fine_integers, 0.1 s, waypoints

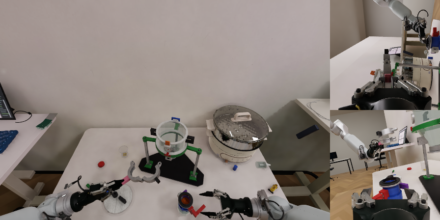R 348 -152 110, 9 99 -10, 97 -11 -21, 77. L 378 167 230, 32 -92 23, 2 -23 -97, 14. Camera 100 -9 833, 76 2 -65, 2 -100 -1
34772,-15151,11035,-14448,-10576,-10714,7652,37833,16700,23009,-3507,17950,-22861,1385

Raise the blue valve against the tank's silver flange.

33251,-15395,5438,-14640,-12166,-11067,7798,39737,16933,20025,-2670,19710,-21926,0
